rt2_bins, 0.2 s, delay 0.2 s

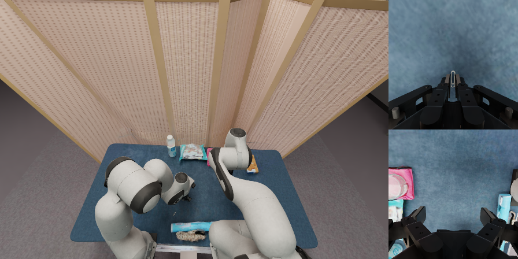R 336 -253 324, 1 -1 -100, -100 -1 -1, 85. L 269 7 20, 0 0 -100, -61 -80 0, 7. Camera -119 -44 1171, 67 -2 -74, -1 -100 2

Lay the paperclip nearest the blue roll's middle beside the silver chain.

0 128 128 128 128 128 128 0 129 148 136 130 134 134 255
